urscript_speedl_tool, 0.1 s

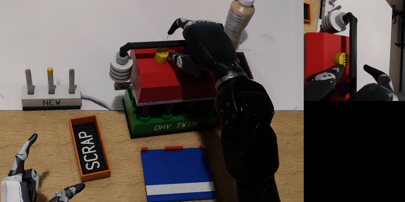R 121 509 540, -48 67 57, -17 -71 69, 32, tips -1 89 172, -1 141 179, -14 100 120, -32 100 119, -50 103 119. L -65 598 314, 67 -24 70, -72 -43 54, 96, tips -3 68 169, -10 174 170, 7 102 116, 26 106 115, 44 111 111. Camera 759, 13 78 61, 99 -16 0

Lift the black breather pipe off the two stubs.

speedl(in_tool([0.001, 0.007, 0.009, 0.00, 0.00, 0.00]), a=5) # right
rq_move(174) # right
set_thumb([0.000, 0.000, 0.000]) # right
set_index([0.000, 0.000, 0.000]) # right
set_middle([0.000, 0.000, 0.000]) # right
set_ring([0.000, 0.000, 0.000]) # right
set_little([0.000, 0.000, 0.000]) # right
speedl(in_tool([0.000, 0.000, 0.000, 0.00, 0.00, 0.00]), a=5) # left
rq_move(0) # left
set_thumb([0.000, 0.000, 0.000]) # left
set_index([0.000, 0.000, 0.000]) # left
set_middle([0.000, 0.000, 0.000]) # left
set_ring([0.000, 0.000, 0.000]) # left
set_little([0.000, 0.000, 0.000]) # left
